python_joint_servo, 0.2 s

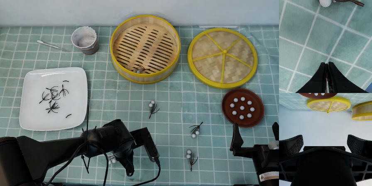R joints -1 -1 3 -3 18 2, 180 -295 167, 96 -1 -27, 0 100 -3, 99. L joints -58 96 -45 -3 43 11, 129 74 39, -1 2 -100, -92 -39 0, 2. Camera -1 0 855, 38 3 -92, 1 -100 -3
right.servo_j([-0.020, -0.011, 0.056, -0.061, 0.306, 0.033])
right.gripper.move(0.099)
left.servo_j([-1.016, 1.677, -0.785, -0.057, 0.746, 0.184])
left.gripper.move(0.002)

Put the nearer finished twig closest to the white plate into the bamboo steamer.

left.servo_j([-1.009, 1.654, -0.794, -0.046, 0.761, 0.188])
left.gripper.move(0.000)
